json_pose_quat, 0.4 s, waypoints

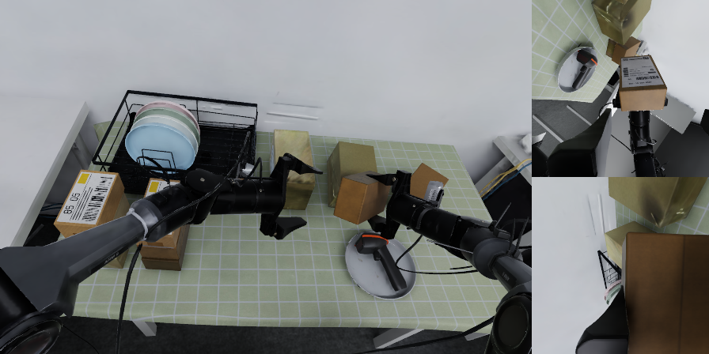R 357 -327 215, 78 36 -51, -58 13 -80, 78. L 318 -163 279, 21 -91 -37, 52 -22 83, 99. Camera 0 4 765, 60 -16 -79, -12 -99 11
{"right": {"position": [0.357, -0.327, 0.215], "rotation": [0.459, -0.633, 0.595, -0.184], "gripper": 0.078}, "left": {"position": [0.318, -0.163, 0.279], "rotation": [0.557, 0.777, 0.284, -0.071], "gripper": 0.099}}

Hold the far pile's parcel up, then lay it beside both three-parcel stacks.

{"right": {"position": [0.352, -0.307, 0.225], "rotation": [0.493, -0.613, 0.589, -0.183], "gripper": 0.038}, "left": {"position": [0.317, -0.177, 0.271], "rotation": [0.553, 0.782, 0.279, -0.076], "gripper": 0.100}}
